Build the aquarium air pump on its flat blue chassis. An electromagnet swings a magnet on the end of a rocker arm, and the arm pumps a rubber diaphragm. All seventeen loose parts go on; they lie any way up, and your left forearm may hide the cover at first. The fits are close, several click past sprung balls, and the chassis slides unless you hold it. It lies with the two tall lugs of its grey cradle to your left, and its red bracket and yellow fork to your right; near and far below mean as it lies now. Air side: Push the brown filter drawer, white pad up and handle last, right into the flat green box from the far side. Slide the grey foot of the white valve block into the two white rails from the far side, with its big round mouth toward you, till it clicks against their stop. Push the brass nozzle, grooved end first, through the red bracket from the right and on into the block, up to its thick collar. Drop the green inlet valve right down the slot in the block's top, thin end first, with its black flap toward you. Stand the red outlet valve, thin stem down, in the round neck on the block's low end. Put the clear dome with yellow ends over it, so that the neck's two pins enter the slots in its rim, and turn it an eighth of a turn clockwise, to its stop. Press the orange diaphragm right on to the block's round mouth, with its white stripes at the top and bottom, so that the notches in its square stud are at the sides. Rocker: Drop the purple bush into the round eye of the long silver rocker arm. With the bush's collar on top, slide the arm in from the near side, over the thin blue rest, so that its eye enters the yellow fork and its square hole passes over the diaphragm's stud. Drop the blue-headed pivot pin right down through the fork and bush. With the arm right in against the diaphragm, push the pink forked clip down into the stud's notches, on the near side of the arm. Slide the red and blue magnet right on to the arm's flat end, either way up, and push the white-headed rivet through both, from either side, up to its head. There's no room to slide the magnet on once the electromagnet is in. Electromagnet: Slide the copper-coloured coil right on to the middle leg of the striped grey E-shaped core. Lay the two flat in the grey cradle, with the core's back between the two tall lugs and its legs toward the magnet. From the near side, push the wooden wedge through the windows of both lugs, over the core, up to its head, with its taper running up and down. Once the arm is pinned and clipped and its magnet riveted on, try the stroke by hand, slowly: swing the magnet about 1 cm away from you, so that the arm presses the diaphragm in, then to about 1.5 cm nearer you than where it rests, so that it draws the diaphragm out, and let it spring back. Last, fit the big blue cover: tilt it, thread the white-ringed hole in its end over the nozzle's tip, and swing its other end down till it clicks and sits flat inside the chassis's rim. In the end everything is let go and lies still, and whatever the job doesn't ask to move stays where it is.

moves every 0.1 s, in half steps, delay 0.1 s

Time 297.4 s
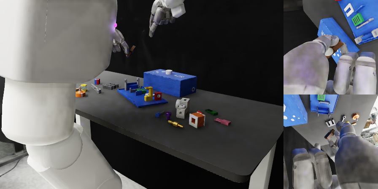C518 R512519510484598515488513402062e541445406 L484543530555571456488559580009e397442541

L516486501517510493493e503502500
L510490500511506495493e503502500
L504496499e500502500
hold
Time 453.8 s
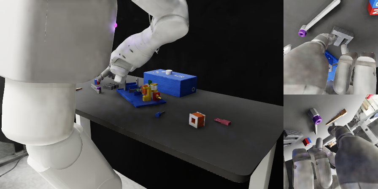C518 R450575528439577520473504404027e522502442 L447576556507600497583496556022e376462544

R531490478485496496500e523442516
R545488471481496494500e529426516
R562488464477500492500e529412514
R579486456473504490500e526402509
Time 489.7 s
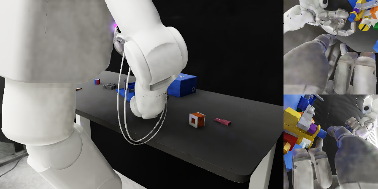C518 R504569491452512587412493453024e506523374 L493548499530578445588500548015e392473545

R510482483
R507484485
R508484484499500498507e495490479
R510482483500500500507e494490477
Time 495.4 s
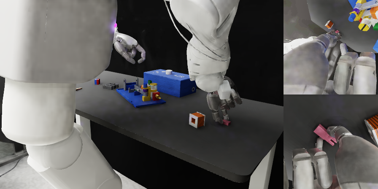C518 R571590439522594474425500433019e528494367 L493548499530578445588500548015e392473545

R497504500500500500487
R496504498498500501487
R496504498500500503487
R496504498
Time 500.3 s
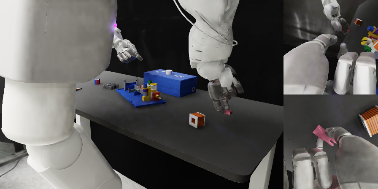C518 R571580439522594474425499433015e529488365 L493543524527498404542590509015e398481543

R447488571511490516490e507514517
R422478601515484521490e510518528
R398466623517478525490e516520540
R382448634517472527490e520518549
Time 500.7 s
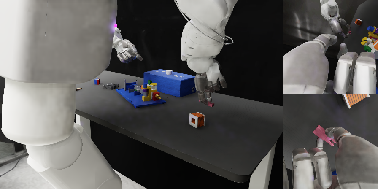C518 R556577456511598484432496427015e531490370 L493543524527497404542590509015e398481543

R366430633516466526490e524512559
R354416622514460524490e526504565
R350408603512454524490e527494569
R352408577508452519490e528484571
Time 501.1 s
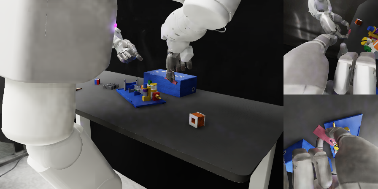C518 R525561483493600495457492410015e536492383 L493543524527497404542590509015e398481543

R362414548504452512490e524474569
R377426523500454507490e520468564
R397438504497460502490e516466555
R421454492496468501490e512468545
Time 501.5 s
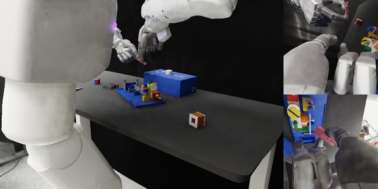C518 R494543491486599491495490401015e542486397 L493543524527497404542590509015e398481543

R446470489497476500490e507472531
R470482492497486500490e505484518
R488494496e500494507
hold
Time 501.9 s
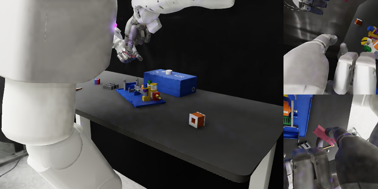C518 R486539490488598488506488401015e543482403 L493543524527497404542590509015e398481543

hold
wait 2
R496500505502496499490e500496507
R487498516507490495490e502490523
R474498533512482489490e503480547
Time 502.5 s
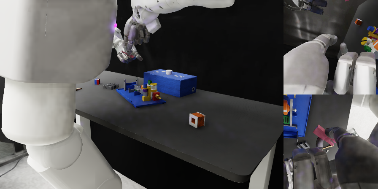C518 R485539490489599489508489401015e543481405 L493543524527497404542590509015e398481543

R465500544517472483490e501466568
R463502548521464478490e496450581
R465506547521460471490e487434590
R474510543519456465490e477420592
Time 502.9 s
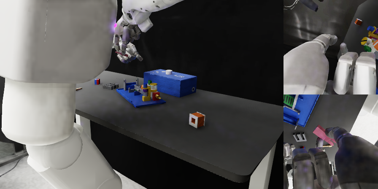C518 R478539500505600501530500405015e542472419 L493543524527497404542590509015e398481543

R489514537518452460490e464408589
R510518532515450455490e453400579
R533516526513452452490e443400569
R551510523508456453490e438406554
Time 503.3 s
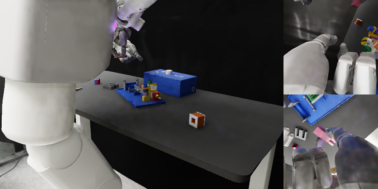C518 R478543507532593520562496422015e534453437 L493543524527497404542590509015e398481543

R563504520504462453490e437418542
R564498514503470459490e442432529
R554494511501480470490e454450518
R532494507500488483490e472472510
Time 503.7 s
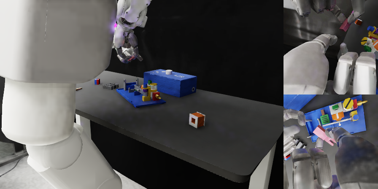C518 R491544511552578534576476439015e522436446 L493543524527497404542590509015e398481543

R511496502500494493490e490490502
hold
hold
hold
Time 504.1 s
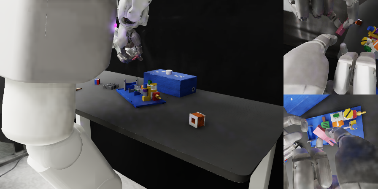C518 R494544511555575536577471442015e519433447 L493543524527497404542590509015e398481543

hold
L504502492500500500508
L506502484500498500508
L506500484
L504500488
L504500488500500503500
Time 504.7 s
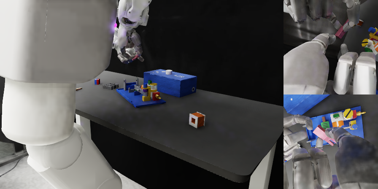C518 R494544511555575536577471443015e519433447 L494543521528497404542590509022e398481543

L501500492
L503500493
L503502493
L503500490
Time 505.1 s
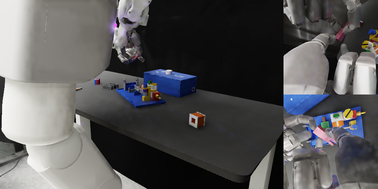C518 R494544511555575536577471443015e519433447 L495543519528497404541591509022e398481543

L501500492
L503500493
L504502495
L501500494
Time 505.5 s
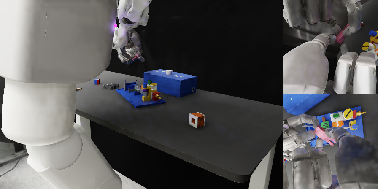C518 R494544511555575536577471443015e519433447 L495543517528497404541591509022e398481543

L501500494
L502500496
L503500493
L503500493
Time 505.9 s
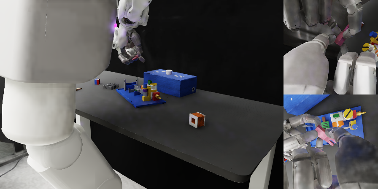C518 R494544511555575536577471443015e519433447 L496543516528497404541591509022e398481543

L501500494
L501500494
L502500496
L502500496
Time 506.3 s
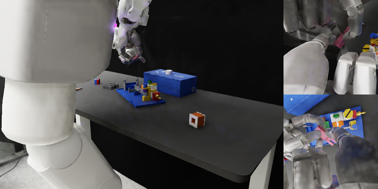C518 R494544511555575536577471443015e519433447 L496543514528497404541591509022e398481543

L502500499500500500477
L500500500500500500477
L500500500500500500495
L500500500500500500495
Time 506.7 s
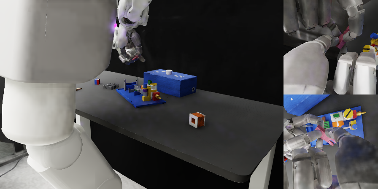C518 R494543511555575536577471443015e519433447 L496543514528497404541591509008e398481543

L500500500500500500495
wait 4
R500500500500502500516
R500500500500502500516
R500502500501500502512
hold
hold
